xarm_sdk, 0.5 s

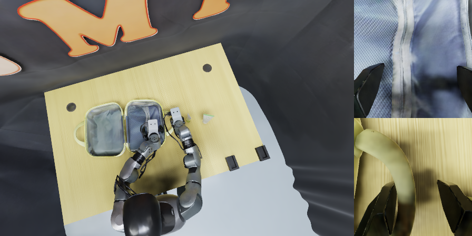R 416 -187 36, 55 1 -83, -2 -100 -2, 44. L 397 -41 56, 65 2 -76, -15 -98 -16, 82. Camera 193 -139 1057, 21 -5 -98, -26 -97 0
right.set_servo_cartesian([416.4, -186.9, 35.7, -178.4, -33.6, -1.8])
right.set_gripper_position(461)
left.set_servo_cartesian([396.5, -40.8, 55.6, -168.4, -39.3, -16.1])
left.set_gripper_position(850)

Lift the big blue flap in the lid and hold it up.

right.set_servo_cartesian([414.8, -189.3, 33.8, -179.7, -33.1, -1.2])
left.set_servo_cartesian([397.1, -29.7, 137.1, -151.6, -45.0, -30.7])
